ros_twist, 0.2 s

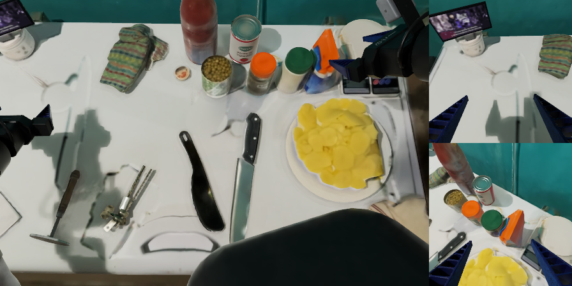R 423 -343 222, 66 27 -71, 33 -94 -5, 93. L 542 330 131, 80 -20 -57, -26 -97 -3, 103. Camera 153 19 788, 28 -9 -96, -30 -96 0

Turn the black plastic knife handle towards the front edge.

right_twist: {linear: {x: -0.056, y: 0.247, z: -0.088}, angular: {x: -0.05, y: 0.59, z: -0.20}}
right_gripper: {position: 0.084}
left_twist: {linear: {x: 0.000, y: 0.000, z: 0.000}, angular: {x: 0.00, y: 0.00, z: 0.00}}
left_gripper: {position: 0.103}
